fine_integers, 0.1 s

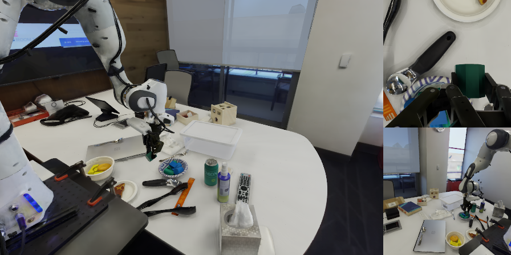R 446 -71 135, -21 8 -97, 23 97 3, 37. Camera -61 -624 649, 75 48 -46, 52 -85 -2
44614,-7109,13532,-3365,-28983,-789,3717

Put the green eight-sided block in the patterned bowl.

47898,-8498,13223,-1543,-28768,-176,57
